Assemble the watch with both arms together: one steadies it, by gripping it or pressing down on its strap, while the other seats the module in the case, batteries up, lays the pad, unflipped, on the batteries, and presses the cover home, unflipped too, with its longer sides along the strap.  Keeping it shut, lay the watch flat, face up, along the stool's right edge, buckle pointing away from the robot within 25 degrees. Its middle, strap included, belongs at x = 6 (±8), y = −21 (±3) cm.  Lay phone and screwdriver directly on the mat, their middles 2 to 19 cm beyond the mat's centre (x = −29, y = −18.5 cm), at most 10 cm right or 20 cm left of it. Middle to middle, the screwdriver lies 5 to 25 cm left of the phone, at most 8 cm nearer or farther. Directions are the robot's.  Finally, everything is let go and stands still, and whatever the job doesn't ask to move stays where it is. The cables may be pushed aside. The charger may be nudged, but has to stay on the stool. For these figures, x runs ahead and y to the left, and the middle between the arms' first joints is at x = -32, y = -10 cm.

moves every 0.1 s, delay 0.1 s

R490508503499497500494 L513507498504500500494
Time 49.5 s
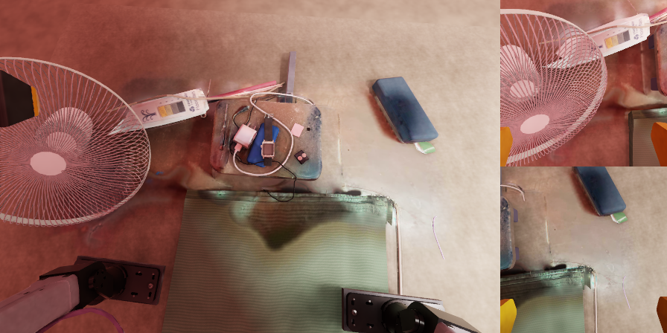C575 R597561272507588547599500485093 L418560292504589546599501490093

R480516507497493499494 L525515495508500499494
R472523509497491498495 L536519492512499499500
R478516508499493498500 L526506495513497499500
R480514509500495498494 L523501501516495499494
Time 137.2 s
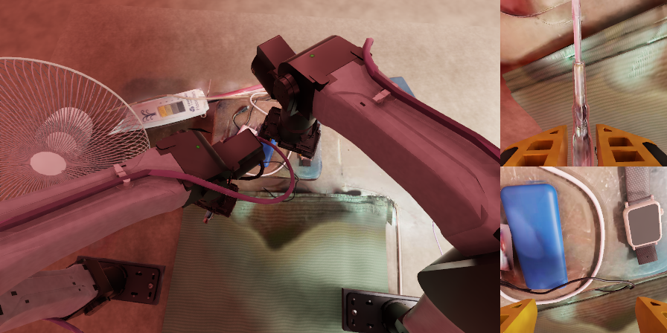C575 R520615294499600503593502463064 L481625265493600496591505458015

R470503506505499504500 L512502474505505491500
R465504506506499505500 L518508474507506488500
R464505507507499505500 L522513480508504485500
R469504508506499505500 L522513486508503485500
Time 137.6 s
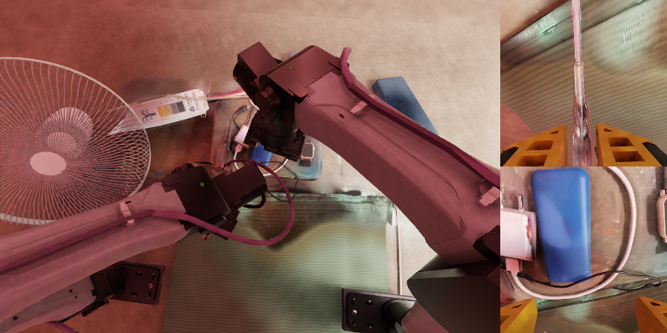C575 R512616294496600506593506465064 L481630254494600497587504451015

R478509508504500503500 L525515489507502485500
R487512509501500501500 L527514493507502484500
R492513509 L525513493506502485500
R493510508 L519512496504501490500
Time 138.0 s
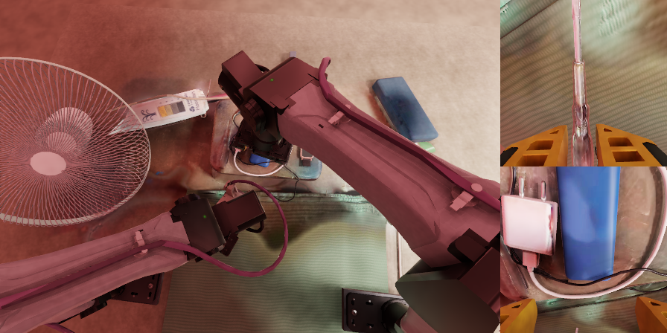C575 R507618293495600508594508466064 L482638248499600501585501447015

R494505507 L516510500503499493500
R494501507 L512510501501499496500
R495501506 L507510500500499498500
R495501506 L505508500500499499500
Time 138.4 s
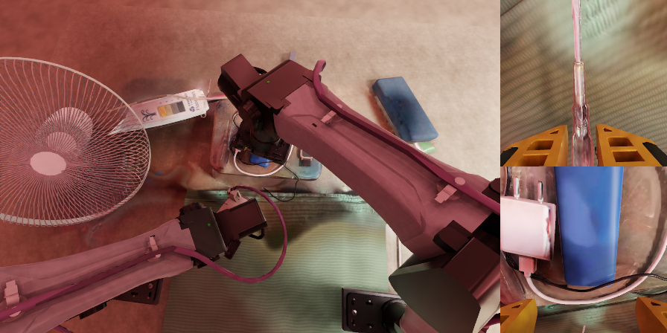C575 R507620294495600507594507466064 L484642247501600501585500447015

R495501506 L504506499500499499500
R495501506 L505504500
R496502504 L505503500501500498500
R498501502 L505504499500500498500
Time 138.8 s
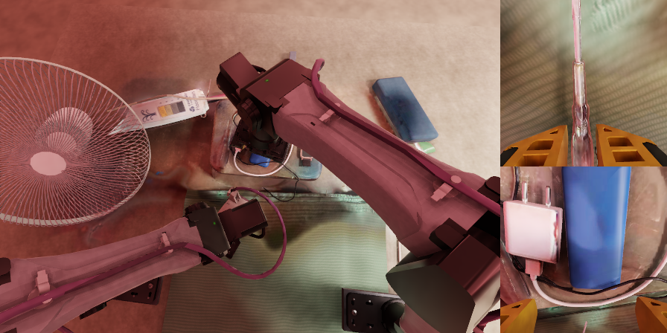C575 R506620295494599509594508466064 L483645246497600500585502447015

L504505499500500499500
L505504499
L505503499
L505502499
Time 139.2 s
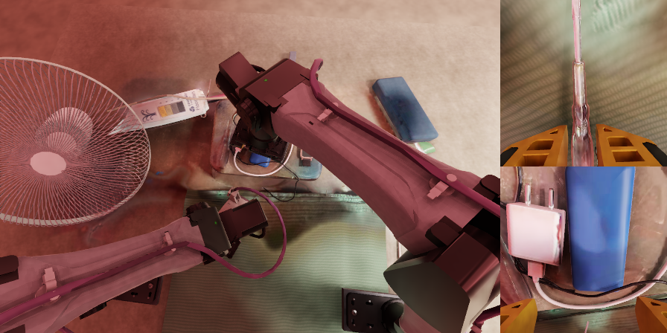C575 R505620295494599509594509466064 L482646246497600500585503447015

L504502499
L505502499
L504502499
L504502500
L504501500
L504501500
